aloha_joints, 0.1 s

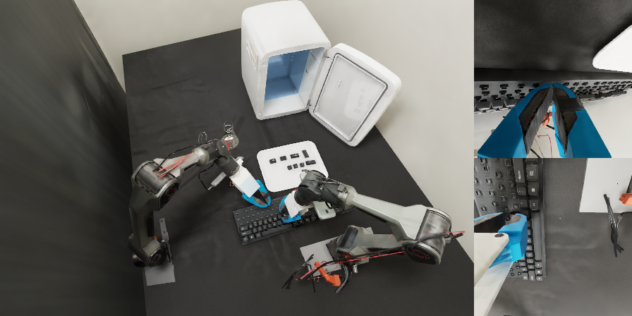R joints 35 71 -45 -1 65 -94, 129 -141 40, 1 2 -100, -97 -26 -1, 19. L joints 35 114 -70 -51 61 93, 173 -76 31, -40 -56 -73, 64 -74 22, 0. Camera -135 26 955, 48 0 -88, -2 -100 -2
[0.614, 1.984, -1.220, -0.895, 1.073, 1.615, 0.00, 0.619, 1.241, -0.780, -0.010, 1.143, -1.649, 0.14]

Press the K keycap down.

[0.601, 2.023, -1.216, -0.874, 1.039, 1.606, 0.00, 0.621, 1.258, -0.808, -0.013, 1.180, -1.645, 0.14]
